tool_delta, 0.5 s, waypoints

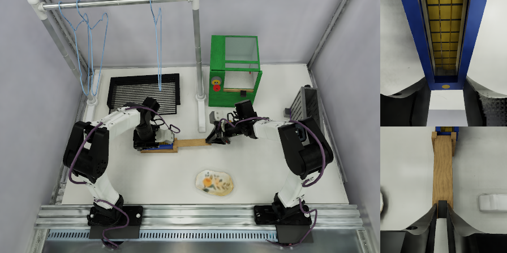R 39 908 462, -93 37 -4, -3 1 100, 11. L -245 937 460, -2 100 1, 3 1 -100, 44. Camera 980, -4 87 50, 100 4 0

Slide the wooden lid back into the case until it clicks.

R500500499500500500489 L500507500497499501456
